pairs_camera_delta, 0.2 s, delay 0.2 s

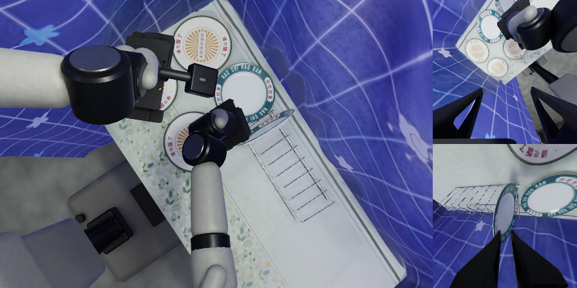R 72 -35 818, 53 9 84, -34 -89 31, 18. L -107 -102 581, 1 4 100, -15 99 -4, 89. Camera 996, 0 -5 -100

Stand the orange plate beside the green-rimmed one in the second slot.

R: position x=-18 y=+5 z=+2 rotation rx=+9.9 ry=-3.5 rz=+3.0 | L: position x=+1 y=+2 z=-2
